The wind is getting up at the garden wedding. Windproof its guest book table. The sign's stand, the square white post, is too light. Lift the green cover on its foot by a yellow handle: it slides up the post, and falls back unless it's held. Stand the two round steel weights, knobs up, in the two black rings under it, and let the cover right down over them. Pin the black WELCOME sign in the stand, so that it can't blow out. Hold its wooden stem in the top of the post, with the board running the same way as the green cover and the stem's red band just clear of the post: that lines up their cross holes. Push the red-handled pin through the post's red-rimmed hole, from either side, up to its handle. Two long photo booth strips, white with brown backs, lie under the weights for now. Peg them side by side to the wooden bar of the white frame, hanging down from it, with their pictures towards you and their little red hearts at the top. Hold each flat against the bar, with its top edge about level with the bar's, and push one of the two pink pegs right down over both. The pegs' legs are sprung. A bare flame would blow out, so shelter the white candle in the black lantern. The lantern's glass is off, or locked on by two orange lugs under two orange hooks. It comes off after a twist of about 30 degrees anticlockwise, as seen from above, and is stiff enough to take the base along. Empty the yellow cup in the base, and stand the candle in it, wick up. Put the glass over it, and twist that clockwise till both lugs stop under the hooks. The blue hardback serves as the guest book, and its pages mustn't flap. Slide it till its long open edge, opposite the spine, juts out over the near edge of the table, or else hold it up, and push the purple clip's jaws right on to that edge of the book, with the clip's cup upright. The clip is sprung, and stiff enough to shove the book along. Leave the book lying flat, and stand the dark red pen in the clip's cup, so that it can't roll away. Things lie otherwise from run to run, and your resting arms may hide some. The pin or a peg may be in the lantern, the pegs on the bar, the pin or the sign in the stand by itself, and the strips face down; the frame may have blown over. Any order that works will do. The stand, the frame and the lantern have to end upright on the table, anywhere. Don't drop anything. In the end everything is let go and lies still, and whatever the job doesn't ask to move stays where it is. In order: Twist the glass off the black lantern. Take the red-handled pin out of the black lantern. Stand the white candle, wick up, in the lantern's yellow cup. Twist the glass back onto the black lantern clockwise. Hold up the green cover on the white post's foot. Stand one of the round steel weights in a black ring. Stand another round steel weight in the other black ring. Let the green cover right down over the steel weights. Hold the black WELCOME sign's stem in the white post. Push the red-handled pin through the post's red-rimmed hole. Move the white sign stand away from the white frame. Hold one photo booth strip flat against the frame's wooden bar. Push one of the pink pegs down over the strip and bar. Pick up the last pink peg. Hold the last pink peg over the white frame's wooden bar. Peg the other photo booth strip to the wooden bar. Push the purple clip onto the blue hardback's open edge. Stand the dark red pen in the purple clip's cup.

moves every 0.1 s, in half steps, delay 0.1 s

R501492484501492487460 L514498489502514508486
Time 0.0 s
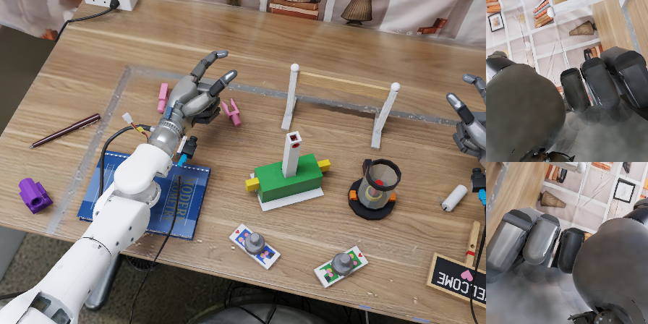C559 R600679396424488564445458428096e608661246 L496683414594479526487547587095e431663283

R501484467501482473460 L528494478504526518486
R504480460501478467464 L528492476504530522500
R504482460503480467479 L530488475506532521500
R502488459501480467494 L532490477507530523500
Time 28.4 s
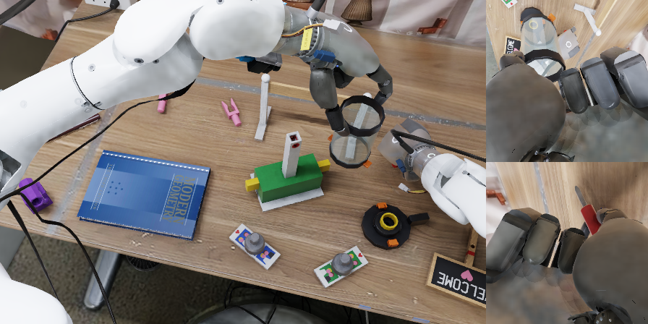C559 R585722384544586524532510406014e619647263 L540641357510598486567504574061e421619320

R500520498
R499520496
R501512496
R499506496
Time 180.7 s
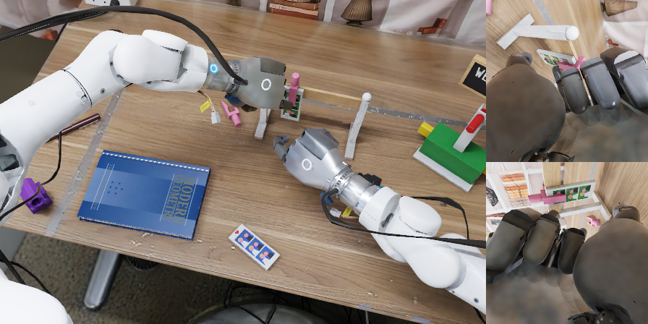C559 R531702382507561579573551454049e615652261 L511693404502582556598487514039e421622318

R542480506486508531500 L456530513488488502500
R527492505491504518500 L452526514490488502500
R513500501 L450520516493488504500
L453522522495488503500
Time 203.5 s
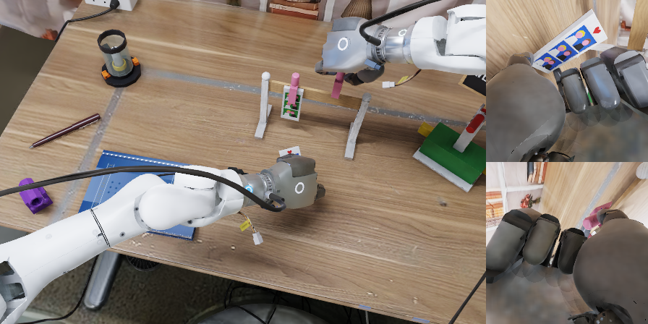C559 R548675405519586547585509449013e609618297 L528715369504577564595478521036e417649292

L538482547532520506490
L536482548532520506490
L534482546532518508490
L536482546532518508490
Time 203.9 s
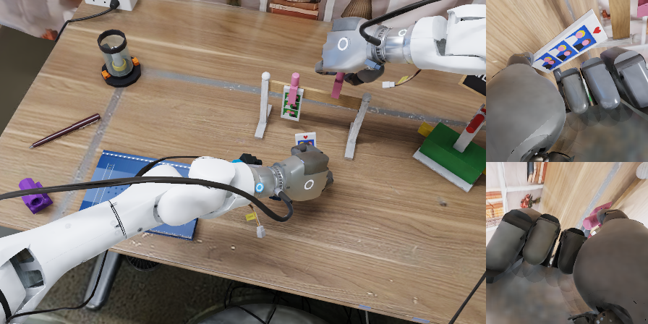C559 R548675405519586547585509449013e609618297 L533714378509560579598482503036e422650296

L536482546532520506490
L536484546532520506490
L534484548532518508490
L532486545530518506490
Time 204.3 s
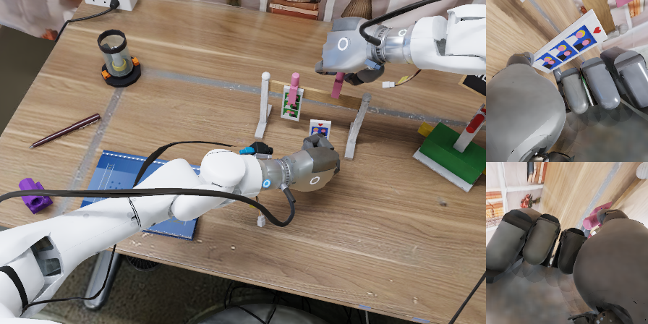C559 R548675405519586547585509449013e609618297 L539712387516541590599490487036e427650301

L527486539526516505490
L521490532519512504490
L518490527511506502490
L515488521
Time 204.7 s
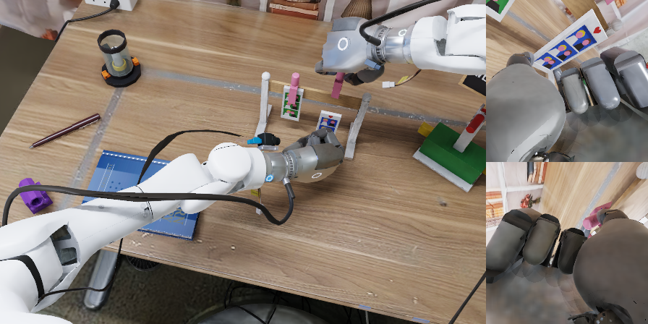C559 R548675405519586547585509449013e609618297 L542712394523527593597497477036e432650304

L514488520
L514488518
L513488516
L513488516
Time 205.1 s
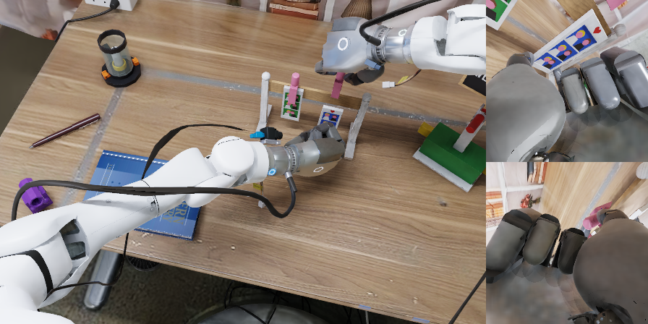C559 R548675405519586547585509449013e609618297 L543712398523527593597497477036e434650306

L513488516
L510488510
L509488506
L509488502
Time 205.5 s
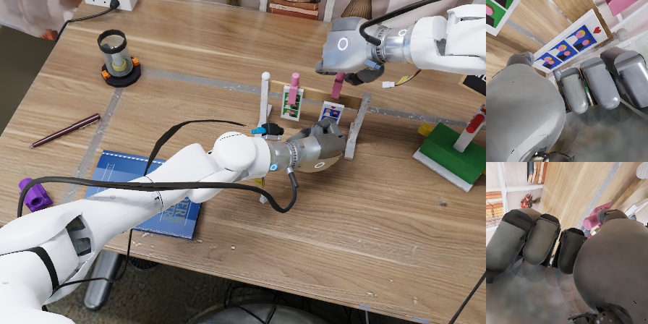C559 R548675405519586547585509449013e609618297 L544712400523527594597498477036e436650307

L508488500
L508488500
L508488500
L506490501
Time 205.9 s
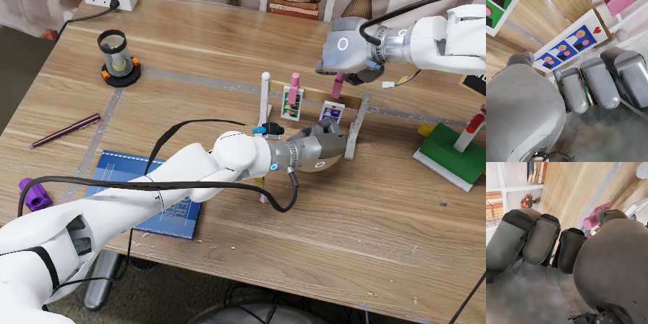C559 R548675405519586547585509449013e609618297 L544711400523527594597497476036e436649307

L504494501
L502496502
hold
hold
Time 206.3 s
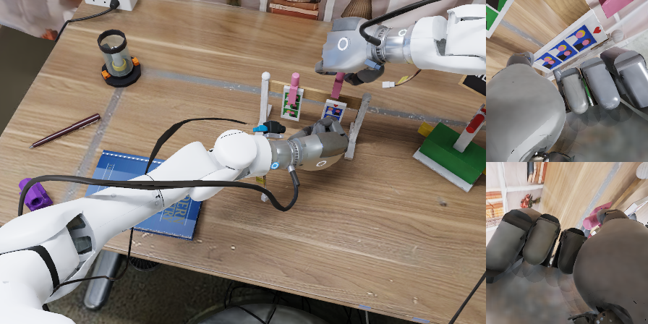C559 R548675405519586547585509449013e609618298 L545710400524526593597497476036e437649308

hold
R500502502 L501502506500502498490
R500504502 L502502512499504496490
R500506502498498498490 L499504516
R498506500 L500504518499502496490
R500504502 L501502516
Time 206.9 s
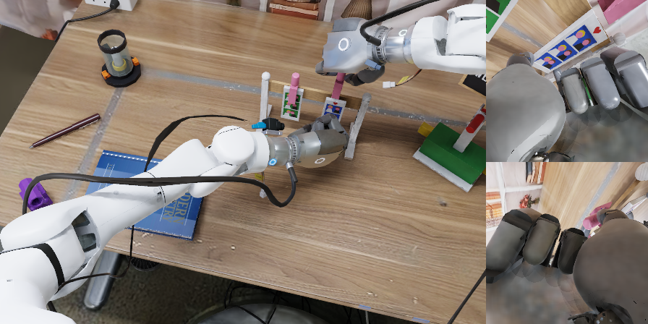C559 R548676405519586547585509449013e608617298 L545711402527526593596495473036e438649308

L500502512
L501498506
hold
hold
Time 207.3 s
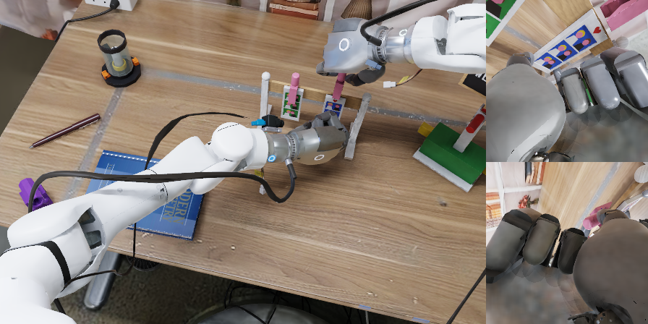C559 R548676405519586546586509449013e608617298 L546711404528526593596494473036e440649309

hold
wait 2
R500502500498498500490
R500506500498496500490
R500510502
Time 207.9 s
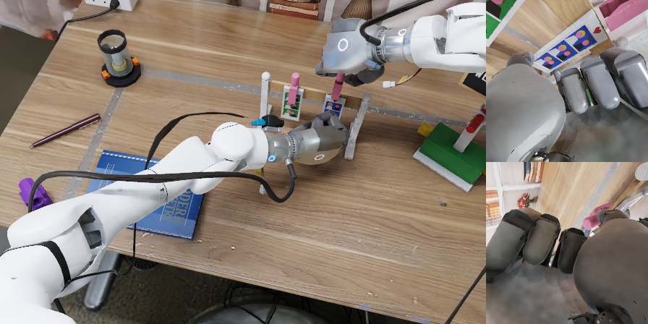C559 R548676405518587546586508450013e607617299 L546711404528526593596494473036e440649309

R500514500
R500516498
R500518498
R500520498
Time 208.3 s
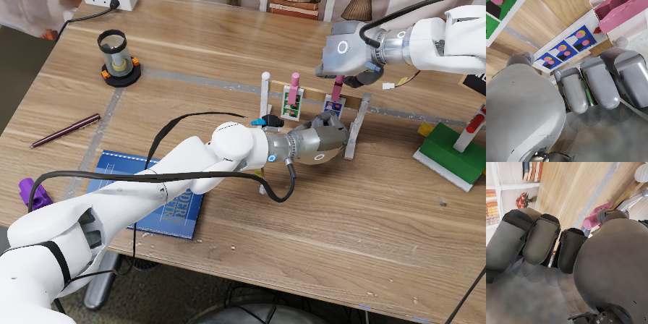C559 R548678405518587546587508451013e607617299 L546711404528526593596494473036e440649309

R500520498
R500520498
R502520498
R502522498
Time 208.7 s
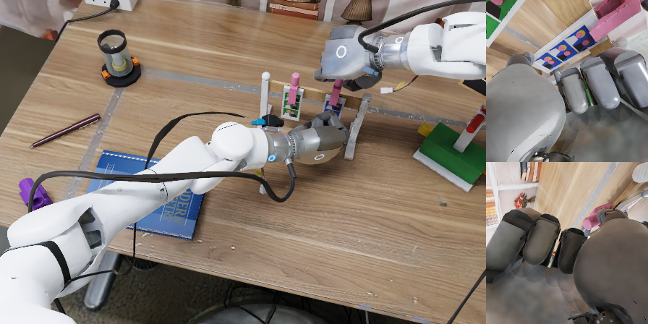C559 R548681405518587547587509451013e607618299 L546711404528526593596494473036e440649309

R501524496
R501526496
R502524498
R502522498
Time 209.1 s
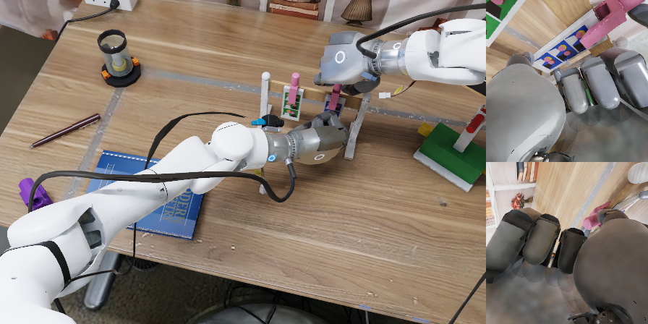C559 R548684405518587547587508451013e606619299 L546711404527526593596494473036e440649309

R501522496
R500518498
R500512498
R500506498
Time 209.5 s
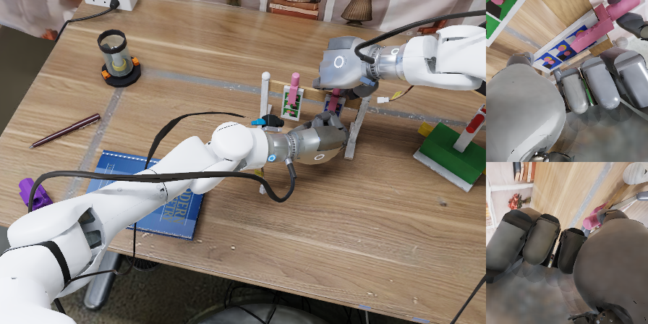C559 R548686405518587546587508451013e606620298 L546711404527526593596494473036e440649309

R502506498
R502506498
R502506498
R502506498
R502506498
R502506498
R502506498500500500518 L500500500500500498518
R502506498500500500518 L500500500500500498518
R501506496498500500512 L500502498500500500515
L498506498
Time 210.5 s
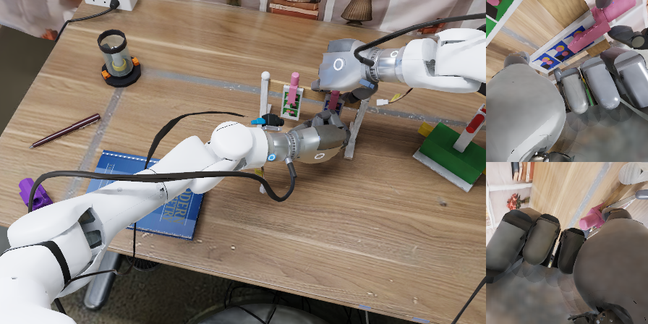C559 R548688405518587546587508451025e606621298 L546710404528525593596493473046e440649309

R498492502 L498506498
R496492503 L498506498
R498494502 L498504498
R494470489 L492494479
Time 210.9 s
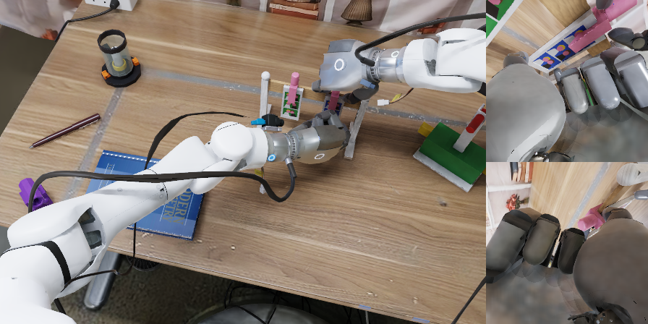C559 R548688405518587546587508451026e606620298 L546711404528526593596493473047e439649309

R489444476 L488486460
R492454483 L491488467
R477476488495508505500 L487490466
R465486487489516508500 L479488459
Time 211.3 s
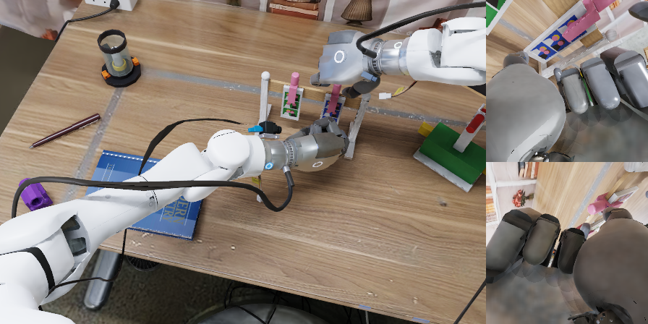C559 R546680402518588545586509449026e608620297 L544709398528526593596493473047e434649306

R445494489490516512500 L470496453498498500500
R442506494490514512500 L466504452496496501500
R442516494488514511500 L464508452496494503500
R444516497488516511500 L464510452498494502500
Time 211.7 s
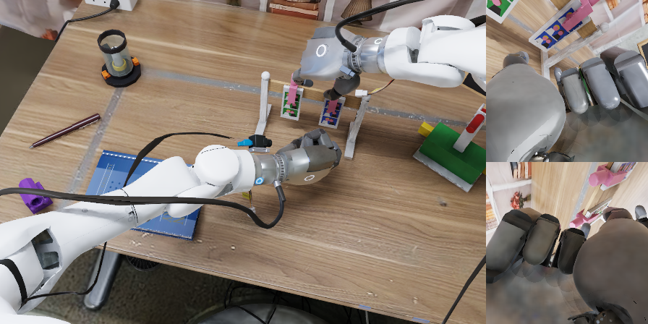C559 R536679400516592536579511439026e605624297 L538708390525527593597494476047e425648302

R445516499488516511500 L464510452498494502500
R444518497488516511500 L462510455496494503500
R444518497488516511500 L462510455495494503500
R446520495488516511500 L462510455496492503500
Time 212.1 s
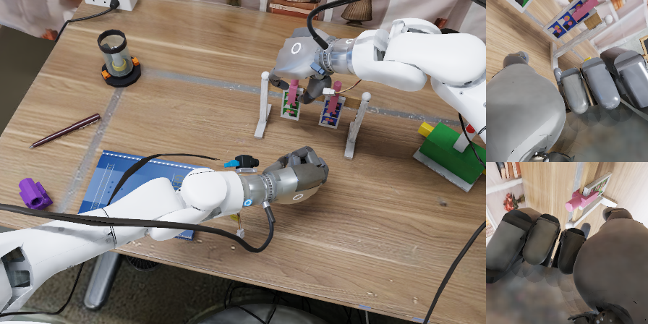C559 R525681400512595527570511430026e598628299 L531710381520529594598495480047e417647296

R446520495488516511500 L462510455496492503500
R444518495488516511500 L464512452495492503500
R444518495488516511500 L460510457495490503500
R446518495486516511500 L459508458496488503500
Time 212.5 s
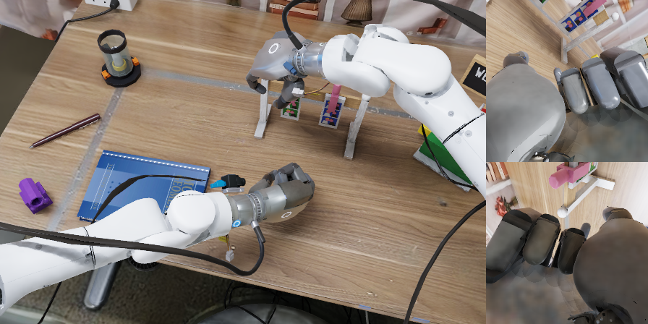C559 R513684400508598518561510421026e590632300 L523712372513532594599497487048e411644290

R445520493486516511500 L457508460496488503500
R445520493488516511500 L457508458495488503500
R445520491488516511500 L453504463495488503500
R445520491488516511500 L454502465495488503500
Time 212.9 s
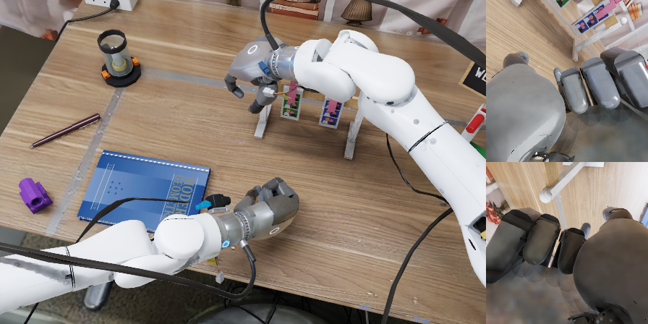C559 R502687399501600510551508414026e582635300 L514713365504535594600499496048e405641285

R445518491488516511500 L451500469495486505500
R445518489486516511500 L451498469497486505500
R445520489486516511500 L451498471496486503500
R447520489488516511500 L451500471495484503500
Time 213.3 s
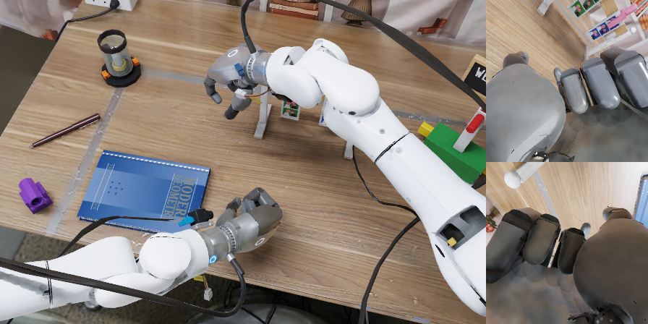C559 R491690397494600502540504409026e573637299 L504714359493537592600502507048e400636281

R446520487488516511500 L448496476496484503500
R446520487488516511500 L448494478496484503500
R446522485486516511500 L447494480497482505500
R448522484486516511500 L449492482497482505500
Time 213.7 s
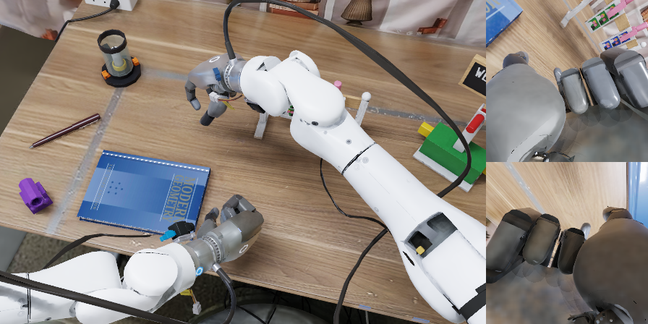C559 R480693396486599495529499404026e564638298 L493713355480540590598505519048e396630279

R449524482488516509500 L450490484496482503500
R449524480488516509500 L448490486496482503500
R452526475488516511500 L449490488496482503500
R454530473488516511500 L447490489498482502500e489476486
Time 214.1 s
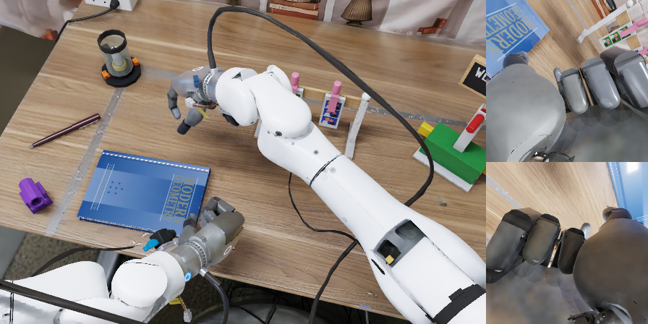C559 R470696392478597489518493402026e555639296 L482712352467541585594508533048e393624277

R460534465486516511500e481510486 L447488491498482502500e489476486
R463536461486516511500e487514484 L447490489496482503500
R473540461489514508500 L447488491498482502500
R474540454488514509500 L447486492498482502500
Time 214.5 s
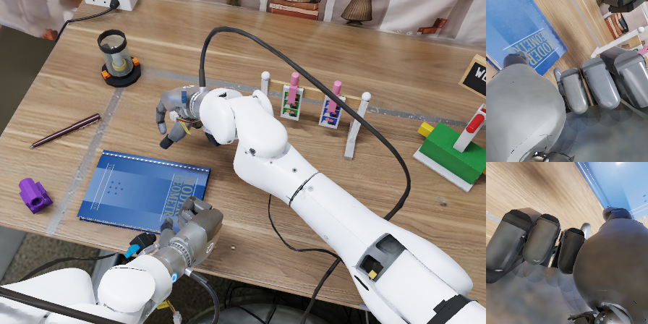C559 R462702387469594484507485401026e551641293 L471710350455542579589510545048e391619275

R474544454488516511500 L447488492498482502500
R477546460488516511500 L445488493498482502500
R486554474491510508500e494510489 L443492491498482502500
R496558489495504503500e494496501 L443490493498482502500
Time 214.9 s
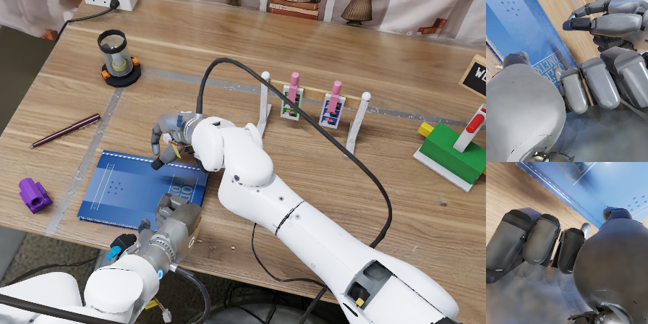C559 R457710379460590481498478402026e548646287 L460707349445542572582512556048e390615271

R508542498 L443492493496482501500
R504516499 L444490495498484500500e491492455
L442490496498484500500e488510431
L438494495496482499500
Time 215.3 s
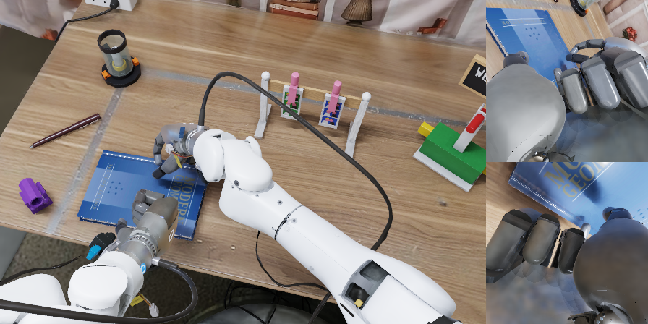C559 R458716379460589480497477403026e547645288 L449705349436542565575513565048e388613264

L439490500497484496500
L441488502498486498500e497518425
Re510496508 L437490501498486498500e499518427
Re512494510 L442486506497486495500
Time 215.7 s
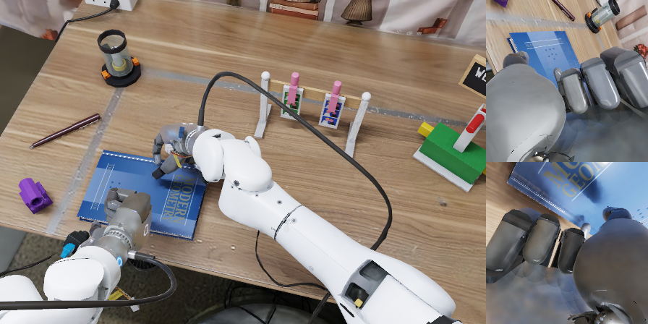C559 R457716378459589479497476403026e547645288 L437704348431545557568515572048e387615251

R507500503 L441486510497490495500
L439486511497492495500
L437490509494492493500
R502504500 L435488513494494493500
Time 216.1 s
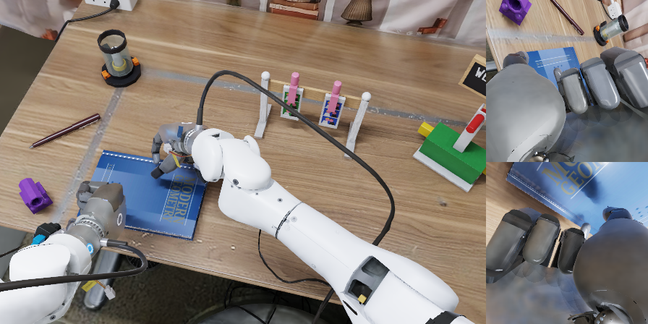C559 R457716379460590480498477403026e548645289 L427702349430550551564514575048e387614242

L436488515494496493500
L436488515492498491500
L434490518492502489500
Re510494508 L433490520494504489500
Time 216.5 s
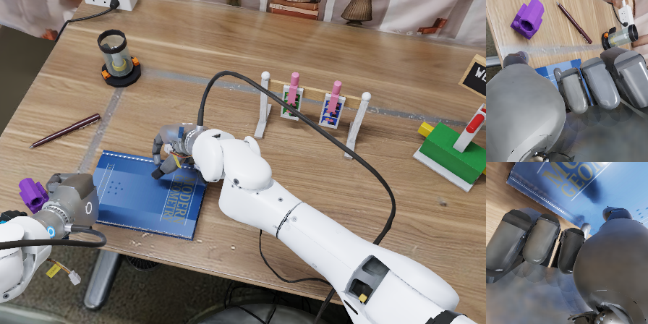C559 R458716379460589480497477403026e548644289 L416701351434558547565514574048e387612237

Re510494510 L453492512497500495500
L464502512494500493500
L471510510494506489500
L462508516496504491500
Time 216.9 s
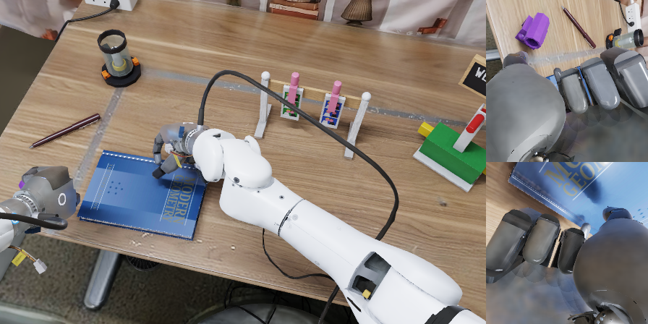C559 R458716379460590480497477403026e549644290 L408702353440565546568513572048e387610237

L474510514
L486512511
L496514509
L495514507
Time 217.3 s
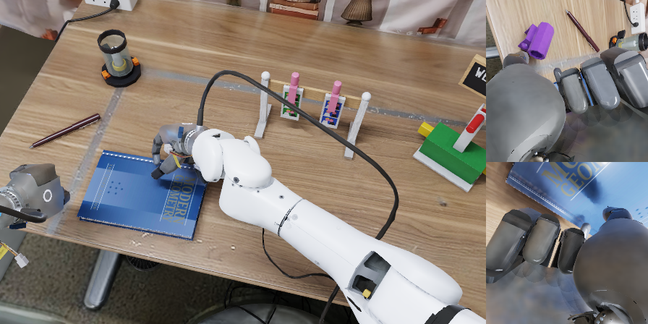C559 R457716379460589480497477403026e549643290 L403704355442568545569512571048e386610239

L495512507
Re510494508 L495512507
Re510494508 L497510507
L499506506
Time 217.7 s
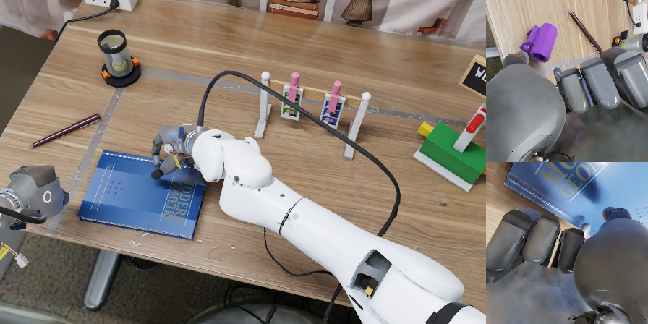C559 R457716379460589479497476403026e550643291 L402707356442568545569512571048e386610240

L501502504
R497500496 L501498504
R497500496 L503498504
L501498504
